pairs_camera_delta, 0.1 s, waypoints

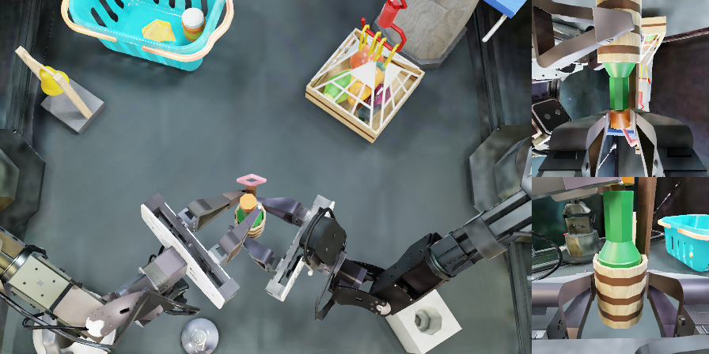R -23 60 717, -87 -46 20, 50 -81 31, 40. L -25 36 636, 71 -54 45, -67 -71 22, 18. Camera 848, 0 -29 -96

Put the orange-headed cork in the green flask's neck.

R: position x=+0 y=+0 z=+0 rotation rx=+0.3 ry=-0.4 rz=-0.1 grip=-40 | L: position x=+0 y=+1 z=+8 rotation rx=-0.1 ry=-0.2 rz=-0.6 grip=-18
